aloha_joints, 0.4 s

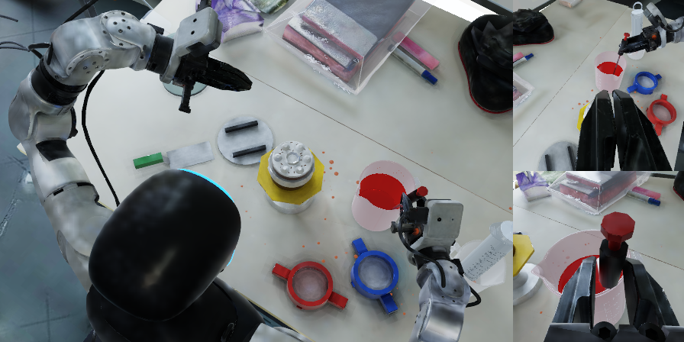R joints -12 -55 -9 -12 56 35 29, 347 -198 139, 80 53 -27, 52 -85 -12, 17. L joints -85 78 -20 -5 -84 72 -39, 291 81 330, 38 -82 -43, -90 -43 0, 0. Camera -79 -151 927, 39 22 -89, 50 -87 0
[-1.491, 1.361, -0.350, -0.087, -1.473, 1.253, -0.683, 0.00, -0.207, -0.959, -0.150, -0.209, 0.975, 0.607, 0.500, 0.20]

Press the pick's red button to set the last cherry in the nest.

[-1.491, 1.361, -0.350, -0.087, -1.473, 1.253, -0.683, 0.00, -0.235, -0.970, -0.154, -0.258, 1.010, 0.674, 0.423, 0.00]
